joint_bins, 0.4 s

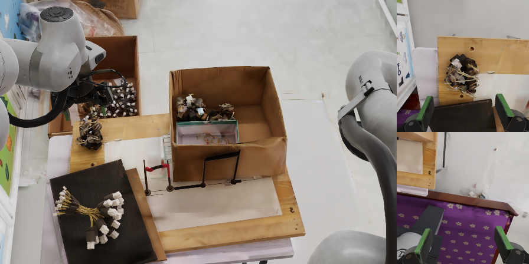R joints -20 -27 -5 -145 -1 118 -40, 360 -440 292, 1 2 -100, 30 -95 -2, 85. L joints 21 25 -25 -115 16 135 -22, 599 240 113, -2 1 -100, 18 -98 -1, 85. Camera -183 -49 1120, 58 -1 -81, -1 -100 0

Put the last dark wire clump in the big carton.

128 128 128 128 128 128 128 254 128 132 130 128 132 132 133 255
